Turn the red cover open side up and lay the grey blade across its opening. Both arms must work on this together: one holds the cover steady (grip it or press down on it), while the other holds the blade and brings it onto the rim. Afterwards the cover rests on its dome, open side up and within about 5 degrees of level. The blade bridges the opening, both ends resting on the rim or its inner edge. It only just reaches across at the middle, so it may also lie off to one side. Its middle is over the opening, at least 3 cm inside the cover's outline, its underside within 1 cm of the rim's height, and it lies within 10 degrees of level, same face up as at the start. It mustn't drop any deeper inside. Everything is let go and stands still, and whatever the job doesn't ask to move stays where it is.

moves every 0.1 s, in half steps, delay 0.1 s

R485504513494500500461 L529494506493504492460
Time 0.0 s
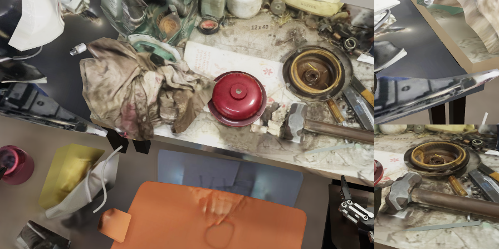C570 R592733309492529596600504507101e570739154 L396734321553532579583499445101e378695175

R470508525489498499461 L558488514485506484460
R459500531491496498471e563482515 L570484517485508484460
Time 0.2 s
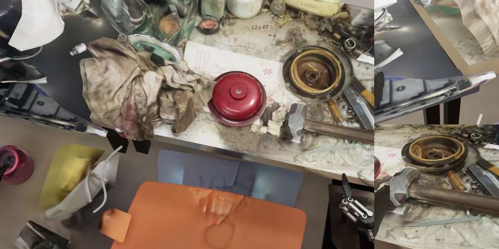C570 R591735310493532594600504506082e572739155 L399734321555532577583493444082e376694176

R459502531489498497490e572474517 L569484515487508483472
R455512530486496496500 L569484515484508482484
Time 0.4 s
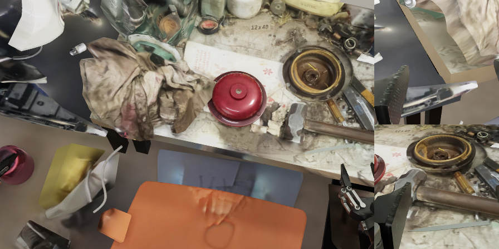C570 R588735313493536593600504506063e578738157 L406732323559533574580484443056e374694179

R456504529489496499500 L569486515484510482493
R459502531489496499500e591454534 L572484517487510483500
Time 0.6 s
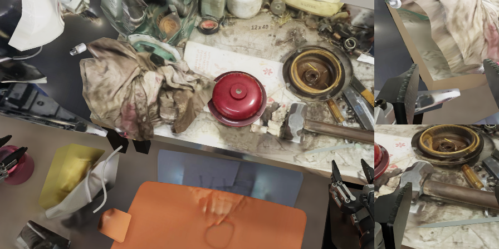C570 R584737316493540591600503507062e585736160 L413731325563533570578476442046e371693182

R457506531489496497500e607434540 L572486517484508482500
R458510527489496497500 L568486513484508482500
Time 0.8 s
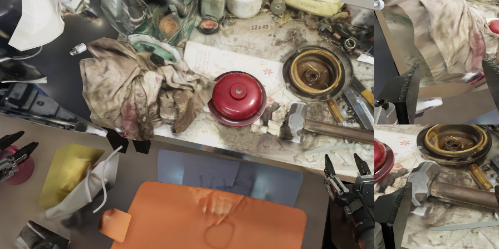C570 R582737319493543590600504507062e591733163 L417730326566533568575470441045e369693185

R458510527487496498500 L569486515487508483500
R459506531487496498500e586442573 L572484517484508482500
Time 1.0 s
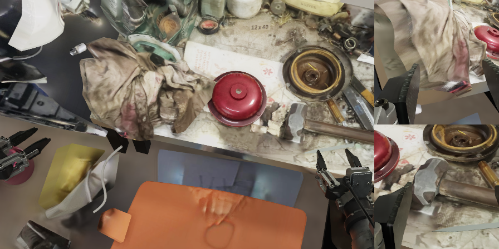C570 R577739322492548587600503507062e602726169 L426728328571532563570459442045e366694190

R463504530488496495500e576446574 L570484513484510482500
R465506529489498497500 L568486513487510483500e469478559
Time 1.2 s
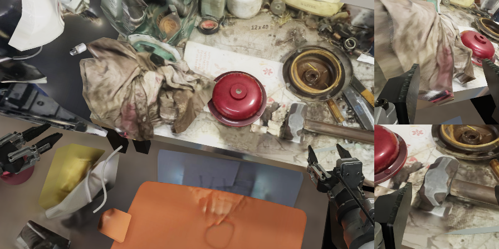C570 R574739324491552585600503508062e609722175 L431727330573531561567453443045e364694194

R463508531489498497500 L569488515484508482500e467472566
R463506531489498497500e545462585 L566494512483508484500
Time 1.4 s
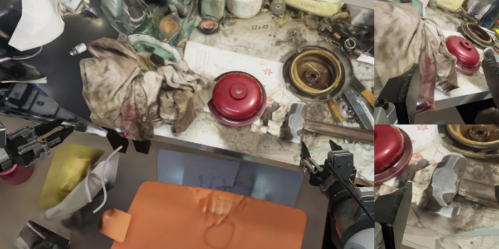C570 R570740327492556583600502508062e614719182 L438725331577528557562446443045e361693199

R466504533489498497500e541460590 L568494511485508484500
R466504535489498497500 L573492514484508482500
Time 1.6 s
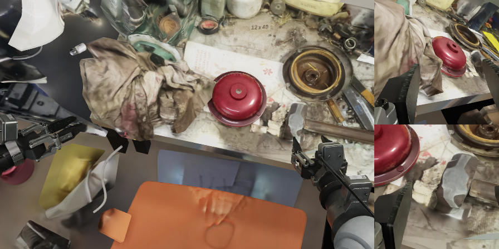C570 R565741330492560579600502509062e620715193 L446724333581526552556437446045e358690207

R468504532491498496500 L568492513484508482500
R464504533489496499500e515474587 L567496514484510482500e482474582
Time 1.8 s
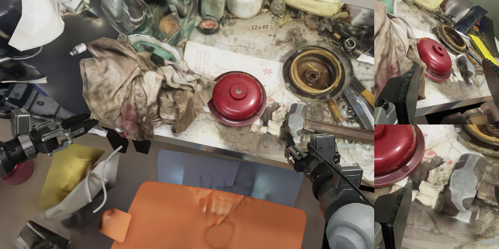C570 R562742333492564577600502509062e622713202 L453722335584523549549430448045e356689214

R462506534487496500500e513468594 L566500518482508482500e485470590
R471502536491498496500 L563504515483508484500
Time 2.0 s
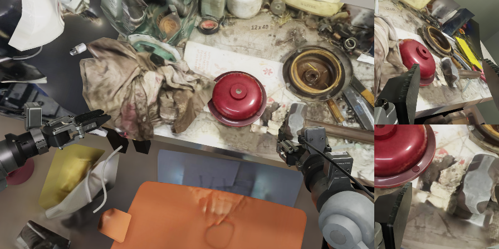C570 R558743336491567573599502510062e623711211 L460721337587520545543424450045e354687223

R466504535491498496500 L562506513485508484500
R462506534487498498500e495476591 L567506516484508482500
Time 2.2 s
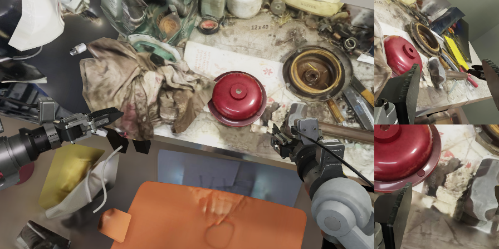C570 R556744339491569571599502510062e624709217 L465721338589518542538420453045e353685229

R468504532489500497500 L565508515483508484500
R471502536491500496500 L562510513483508484500
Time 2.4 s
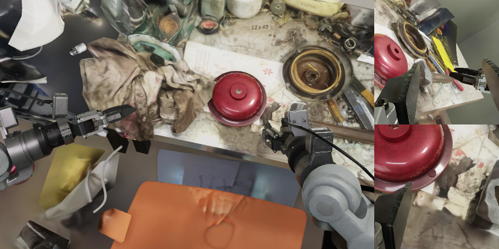C570 R551745342492574567599502511062e623707228 L474721340591513538530414458045e353681242

R464508533487498498500e486470579 L565512516484508482500
R468506534489498497500e486466573 L562516513485508484500
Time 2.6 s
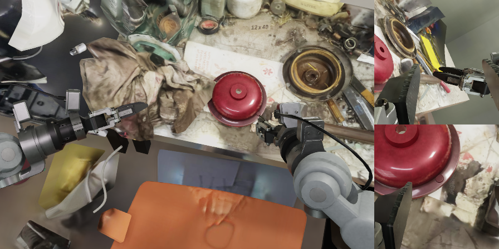C570 R548746345492577563599502511062e621706235 L480721341593508535522410462045e355678252

R471504536491500496500 L562520513483508486500
R470506532489500497500 L563518515483508484500
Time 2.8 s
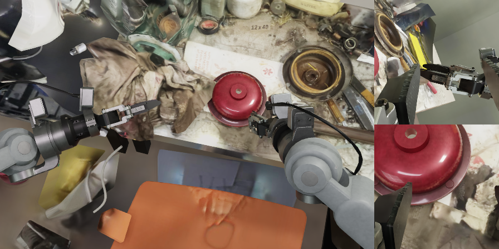C570 R545747348492579560599501512062e620703243 L487722343595504532516407467045e358676263

R469506530489498499500e479466562 L558516514485508486500
R484502523494500500500e492458538 L534514511491504492500
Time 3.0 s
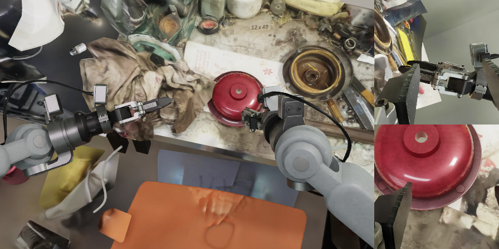C570 R541748351492582557599501512062e617701249 L493723344596500529509404472045e362674273

R489502518495500497500 L528508509492502494500
R486504515493498498500 L530506510491502490500
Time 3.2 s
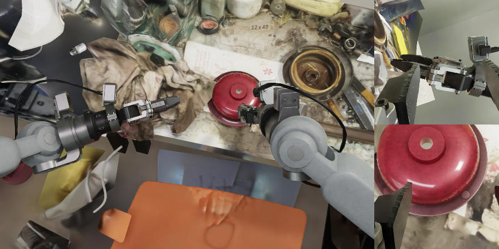C570 R540748353492583555599501512062e616698253 L497725345596499528506403475045e365674279

R484502515 L531504508493504492500
R490502515496502499500e493456525 L523506508494502493500
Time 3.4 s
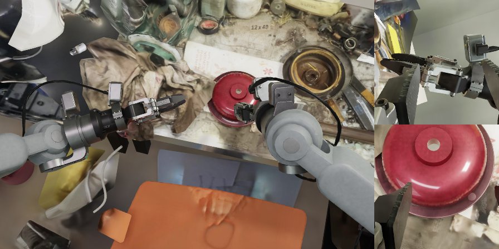C570 R538748354492585553599501513062e615696256 L500725346596496527502403478045e368674282

R488502510e496446522 L517502508496502495500
R497498511499500496500 L516504504497502497500
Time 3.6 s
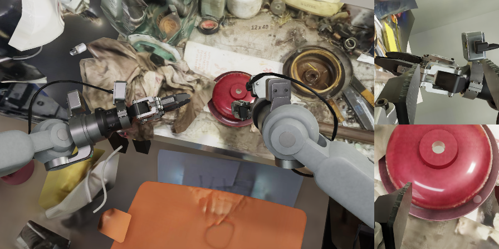C570 R536749355492585551599502512062e614693258 L502725346596495527500402480045e370675285

R494500508498498499500 L514502506497502497500e507518508
R492502507e494464514 L514502504496502495500e507520508
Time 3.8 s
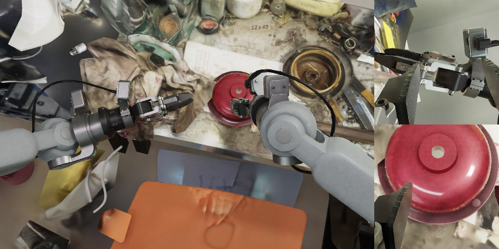C570 R536749356493586551599501512062e614690260 L504726347596494526499402481045e371676287

R492502509498500501500e496454514 L512502507
R496500509 L512502505497500497500
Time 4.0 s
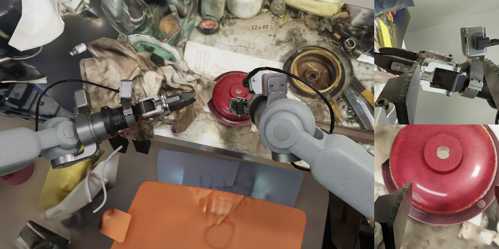C570 R535749356492586550599502513062e613687261 L505726347596493525497402482045e371678288

R497500505 L507498504
Re497488505 L501500502
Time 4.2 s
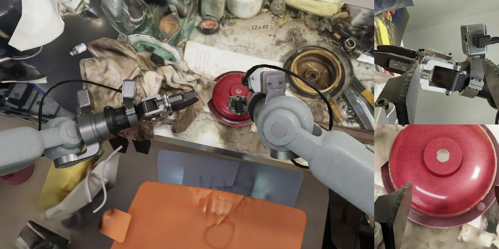C570 R535749357493586550599501513062e613684262 L506726347596492525496402483045e372678289

Re499488504
hold
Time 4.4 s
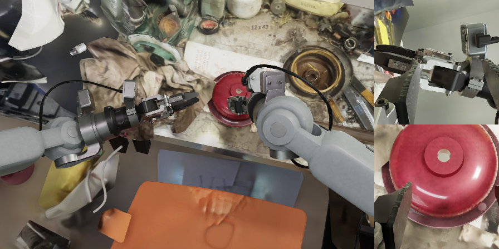C570 R535749357493586550599501513062e613683262 L506726347596492525496402483045e372678289

hold
hold
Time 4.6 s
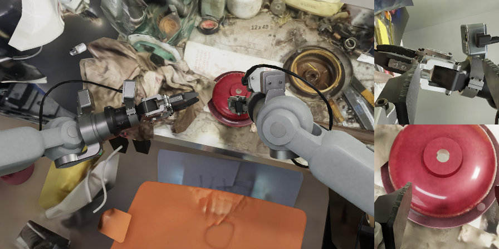C570 R535749357493586550599501513062e613683262 L506726347596492525496402483045e372678289

R492522517
R488542531
R490552530e477496530
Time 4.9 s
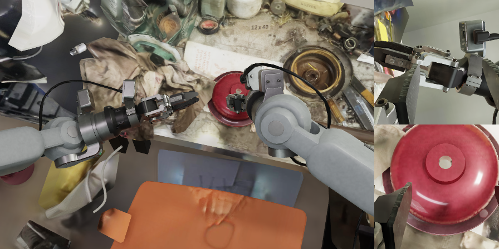C570 R534751359492586551599501513062e612683263 L506726348596492525496402483045e372678289

R495536518e483480522
R501524518
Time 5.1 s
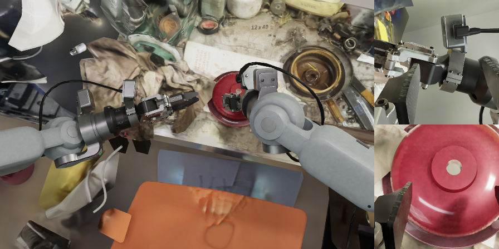C570 R532756362492586550599502513062e610684266 L506726348596492526496402483045e372678289

R499520519
R498524515
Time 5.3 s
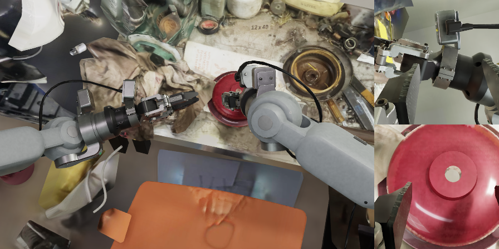C570 R532758364492586550599501513062e609682267 L506726348596492526496402483045e372678289

R498524509e487480514
R500516506e489468514
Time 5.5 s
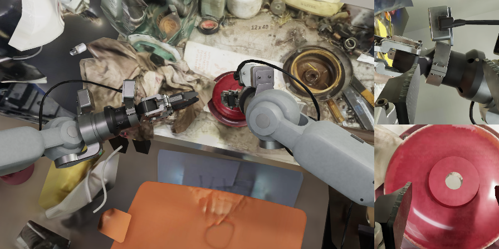C570 R531760365492586550599502513062e608682268 L506726348596492526496402483045e372678289

R504510507
R503510510
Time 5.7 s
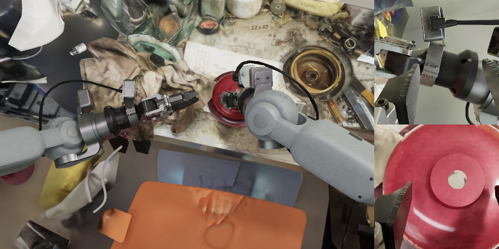C570 R531762365492587550599501513062e607680269 L506726348596492526496402483045e372678289

R500514506
R500516506e489482512
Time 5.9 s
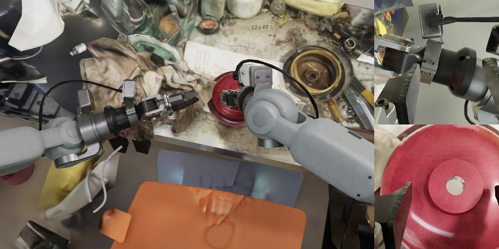C570 R532762366493586550599501513062e606679270 L506726348596492526496402483045e372678289

R499514504e489474512
R504504505499500498460
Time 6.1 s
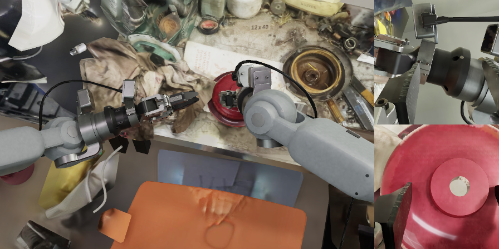C570 R531764367492586550599502513062e606678271 L506726348596492526496402483045e372678289

R502502501498500499460
R498504499498500499460
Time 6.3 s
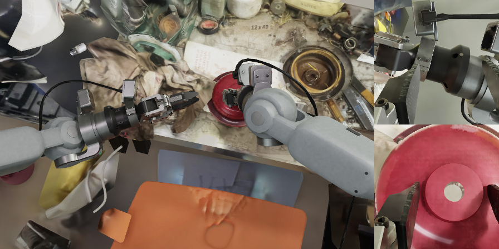C570 R532764368493586550599501512046e605676271 L506726348596492526496402483045e372678289

R499506496498500499461
R499506496500498500461
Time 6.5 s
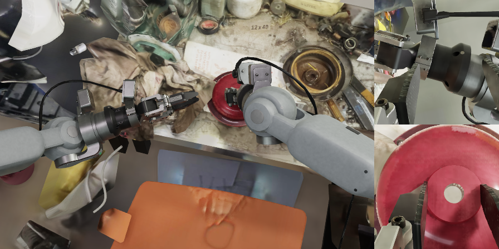C570 R532763368493586550599501512040e605676271 L506726348596492526496402483045e372678289

R499506496500498500461
R498506494
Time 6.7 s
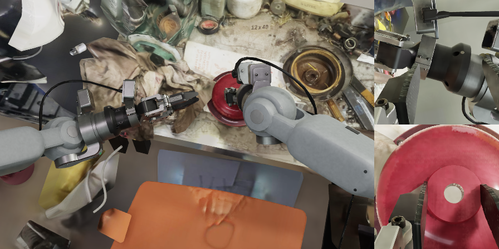C570 R531763368493586550599501513040e605676272 L506726348596492526496402483045e372678289

R498506494
R498506494
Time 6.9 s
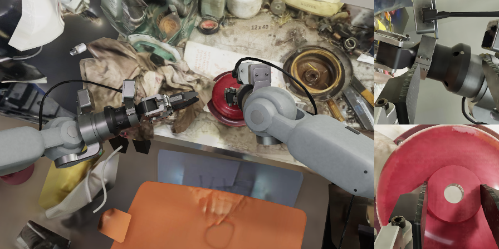C570 R531763368493586550599501513040e605676271 L506726348596492526496402483045e372678289

R498506494
R500506494
R499506496
R499506496
R501504496
R501504496
R499506496
R499506496
R499504496
R501504496
R501506496
R499506496
R499504496
R499504496
R501506496
R501506496
R499504496
R499504496
R499506496
R501506496
R501504496
R499504496
R518502491
R535498484
R543486483
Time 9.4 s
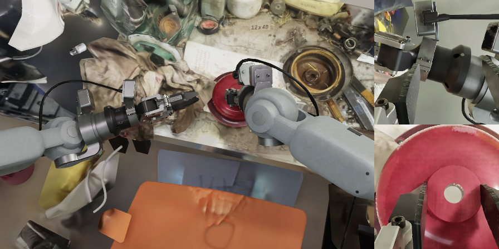C570 R532763368492586550599501513040e605676271 L506726348596492526496402483045e372678289

R538472487
R521448492501502504490e517458474
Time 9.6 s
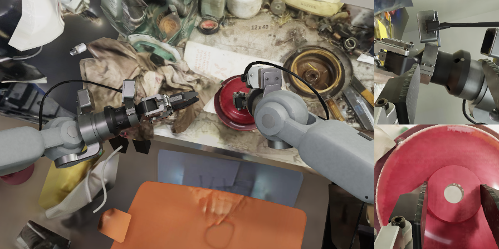C570 R537763364493587549599501513040e609675267 L506726348596492526496402483045e372678289

R508428498505500509490e517450472
R502428501510500520490
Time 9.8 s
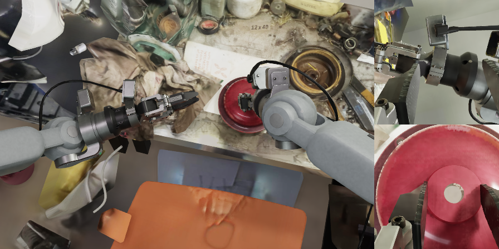C570 R539759363491587548599503513040e611672264 L506726348596492526496402483045e372678289

R501442498511502532490
R500450492513502536490
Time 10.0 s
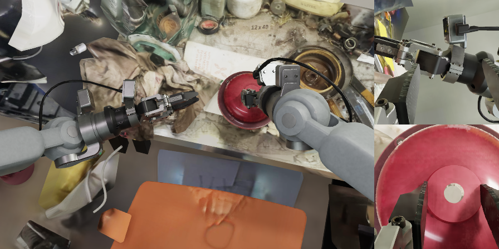C570 R539753362484585551599511513040e614670259 L506726348596492526496402483045e372678289

R495450491513500538490
R495452489511500538490
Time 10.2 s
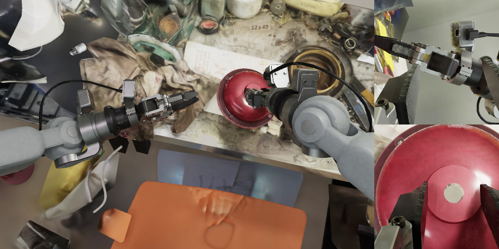C570 R539749361473580554596524513040e619671252 L506726348596492526496402483045e372678289

R497452490511500536490
R498450492513502536490
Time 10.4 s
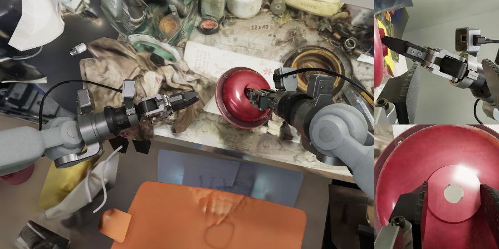C570 R538745360462574556592536514040e622674245 L506726348596492526496402483045e372678289

R498450492513502538490
R497452490511500538490
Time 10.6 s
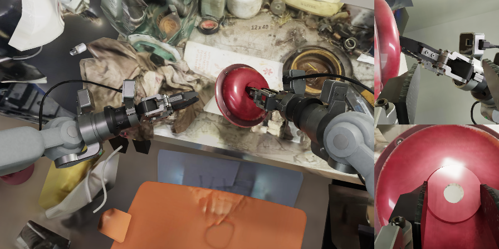C570 R538741359456568559588545515040e624675240 L506726348596492526496402483045e372678289

R499452490511500536490
R500450492511502536490
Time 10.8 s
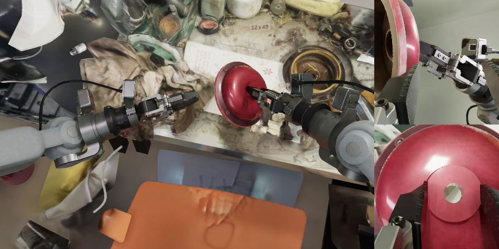C570 R537736357445557561579558518040e626678233 L506726348596492526496402483045e372678289

R500450492511502538490
R499452490511500538490
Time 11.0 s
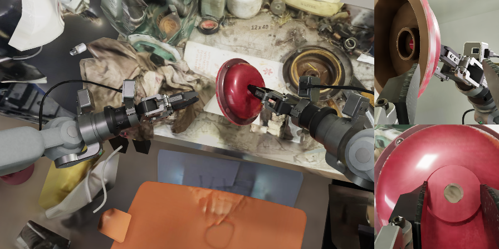C570 R536732356438547563571568520040e627679229 L506726348596492526496402483045e372678289

R501454489511500536490
R504454493511502536490
